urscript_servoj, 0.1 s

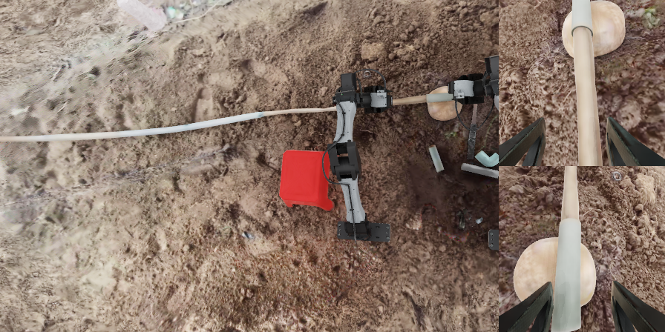R joints 10 141 122 -49 -44 -80, 521 -58 116, 14 73 -67, 97 4 25, 54. L joints 4 140 114 -54 49 94, 510 175 96, 17 -75 -64, -97 -2 -24, 55. Camera 23 -21 1811, 12 40 -91, 6 -91 -40
servoj([0.1665, 2.4639, 2.1212, -0.8543, -0.7681, -1.4004]) # right
rq_move(115) # right
servoj([0.0689, 2.4413, 1.9946, -0.9386, 0.8555, 1.6436]) # left
rq_move(112) # left

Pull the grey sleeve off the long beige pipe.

servoj([0.2166, 2.5002, 2.0670, -0.7672, -0.7356, -1.3084]) # right
rq_move(114) # right
servoj([0.0217, 2.4400, 1.9189, -0.8473, 0.8353, 1.5645]) # left
rq_move(116) # left
